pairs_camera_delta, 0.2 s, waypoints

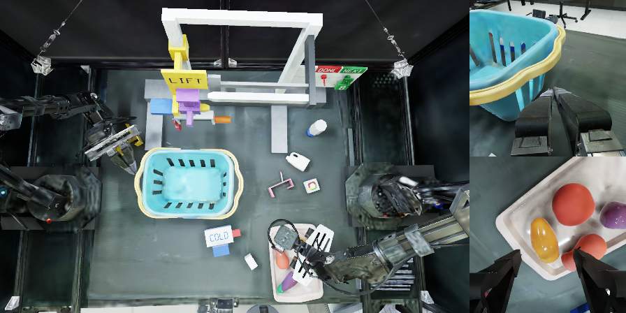R 191 257 798, -11 10 99, -51 85 -15, 59. L -288 32 793, 49 86 12, -86 50 -10, 0. Camera 899, 3 -14 -99

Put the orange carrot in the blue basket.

R: position x=-3 y=+3 z=+34 rotation rx=+0.0 ry=+0.0 rz=+0.2 grip=+1 | L: position x=+0 y=+1 z=-1 rotation rx=+0.2 ry=+0.1 rz=+0.8
